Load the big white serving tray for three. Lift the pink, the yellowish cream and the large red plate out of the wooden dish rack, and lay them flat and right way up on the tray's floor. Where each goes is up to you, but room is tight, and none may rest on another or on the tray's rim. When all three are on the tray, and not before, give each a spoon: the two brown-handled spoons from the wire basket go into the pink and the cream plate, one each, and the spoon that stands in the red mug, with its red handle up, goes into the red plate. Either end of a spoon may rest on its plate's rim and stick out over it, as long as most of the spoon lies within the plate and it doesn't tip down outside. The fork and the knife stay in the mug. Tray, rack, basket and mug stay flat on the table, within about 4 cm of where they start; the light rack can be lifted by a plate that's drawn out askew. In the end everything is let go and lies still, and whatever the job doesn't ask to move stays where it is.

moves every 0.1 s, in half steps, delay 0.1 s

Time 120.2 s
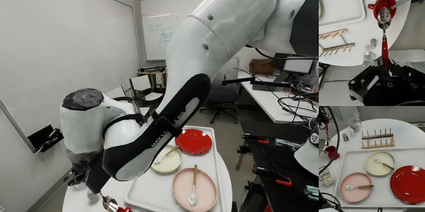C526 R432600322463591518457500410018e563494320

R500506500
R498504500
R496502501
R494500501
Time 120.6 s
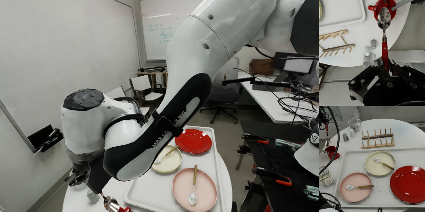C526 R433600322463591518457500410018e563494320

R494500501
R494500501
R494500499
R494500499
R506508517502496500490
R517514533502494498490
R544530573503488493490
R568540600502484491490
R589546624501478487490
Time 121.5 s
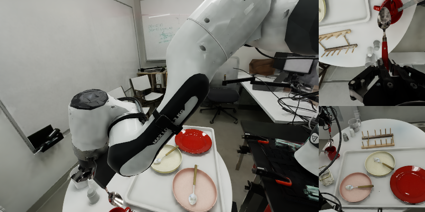C526 R436604330465592518461503408018e563493325

R603546634503476487490
R611542632503474485490
R614540625503474485490
R619540618505470483490
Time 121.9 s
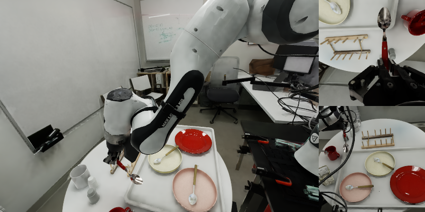C526 R450614353471595515471507405018e565490336

R620540614507466482490
R627542608506460478490
R630542604507458476490
R635542599507452474490
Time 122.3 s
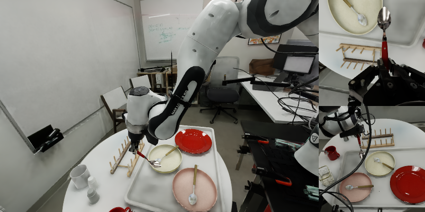C526 R467622372480597514489512401018e568487348

R640542593508450472490
R647542586510444467490
R654542580511442463490
R658540571512438459490
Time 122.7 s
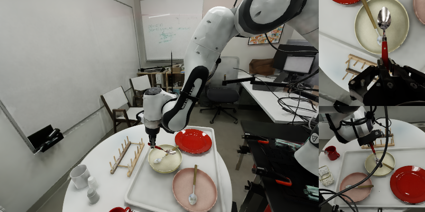C526 R488631388492599514518515403018e572486358

R659538567513436456490
R661536565515434454490
R661534567515432454490
R661534567515432454490
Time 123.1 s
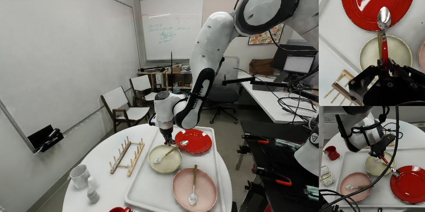C526 R511639398509598520552512415018e575486363

R659534569515432454490
R640546563514440460490
R620556555513446465490
R574570534510464478490
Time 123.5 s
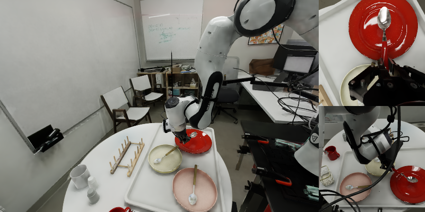C526 R534646408522593530577502436018e575488365

R534580517508478488490
R504572507505486497490
R488560511506490501490
R482540514507494503490
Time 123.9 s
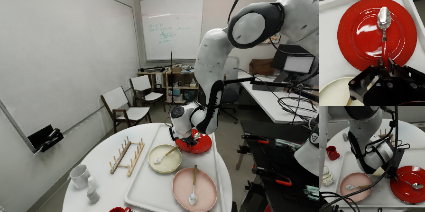C526 R541656408526591532582497443018e572494365

R483522518507496503490
R485512517507496505490
R487506517507496505490
R491506514507496505490
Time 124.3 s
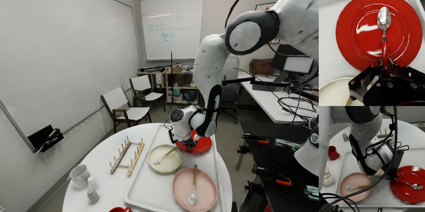C526 R540658409526591532582497443018e570497365

R490506512505498503490
R491506508
R493506504
R496504503
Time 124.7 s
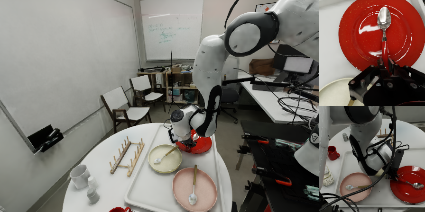C526 R539658410524591534583499444018e570498364

hold
hold
hold
hold
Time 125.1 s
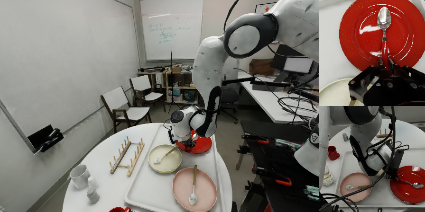C526 R538659410524591535583500444018e570498364

hold
R502498500500500500516
R502498500500500500516
R502498500500500500516
R502498498500500500508
